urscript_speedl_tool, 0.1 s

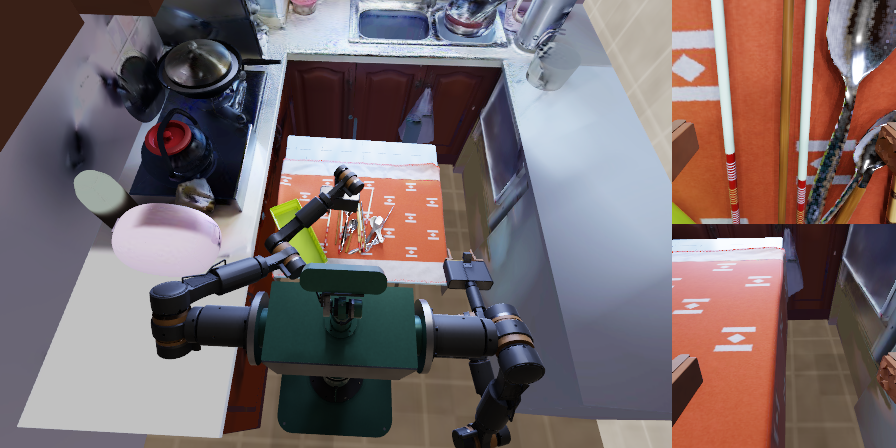R 455 1155 517, 3 34 94, 100 2 -4, 72. L 21 1186 700, -1 100 4, 100 1 -9, 72. Camera 1243, 1 88 48, 100 -1 0

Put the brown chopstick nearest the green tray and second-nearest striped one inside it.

speedl(in_tool([0.000, 0.000, 0.000, 0.00, 0.00, 0.00]), a=5) # right
rq_move(0) # right
speedl(in_tool([-0.009, 0.002, 0.010, 0.00, 0.00, 0.00]), a=5) # left
rq_move(2) # left
